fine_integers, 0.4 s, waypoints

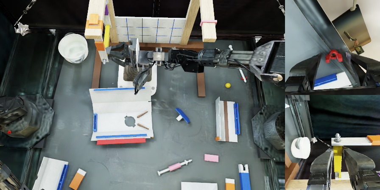R 196 161 211, 0 100 -2, -3 2 100, 17. L -301 241 12, 1 1 -100, -86 51 0, 59. Camera -183 23 836, 36 2 -93, 5 -100 0
19561,16059,21088,-352,22297,21859,1745,-30065,24148,1247,-15443,27186,100,5949

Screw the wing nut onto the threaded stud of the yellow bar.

19806,15987,21138,-344,22277,21881,460,-30063,24108,1270,-15460,27195,99,2210
